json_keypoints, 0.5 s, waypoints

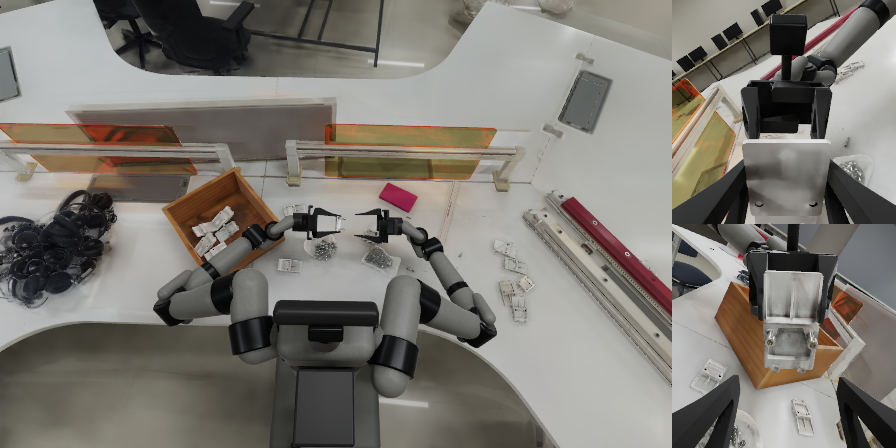R 380 -88 234, -1 100 3, 87 -1 50, 61. L 366 -22 263, 3 -100 -9, -88 2 -48, 44. Camera -163 -9 1229, 48 -1 -88, 2 -100 2
{"right": {"points": [381.6, -208.1, 230.3, 345.3, -87.9, 213.8, 415.6, -88.5, 254.4]}, "left": {"points": [363.2, 97.4, 274.0, 338.3, -21.5, 248.1, 394.7, -22.7, 278.8]}}

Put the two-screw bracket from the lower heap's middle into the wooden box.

{"right": {"points": [414.9, -223.8, 236.7, 368.9, -129.5, 165.4, 430.6, -100.5, 211.5]}, "left": {"points": [365.2, 222.5, 296.3, 386.6, 119.7, 237.4, 405.8, 123.2, 241.6]}}
